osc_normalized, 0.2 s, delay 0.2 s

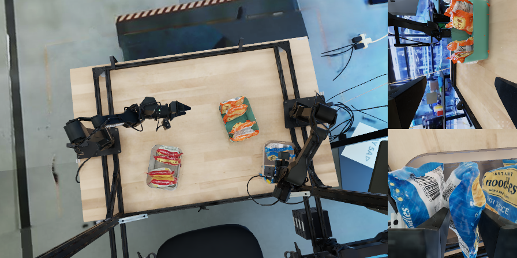R -254 -303 89, 8 -4 -100, 96 -27 9, 27. L 68 68 155, -5 -96 -29, 0 29 -96, 79. Camera -209 74 1448, 15 -2 -99, -15 -99 0

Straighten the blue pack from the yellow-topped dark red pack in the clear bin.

[0.005, -0.002, 0.069, 0.000, 0.000, 0.000, 0.32, 0.000, 0.000, 0.000, 0.000, 0.000, 0.000, -0.99]
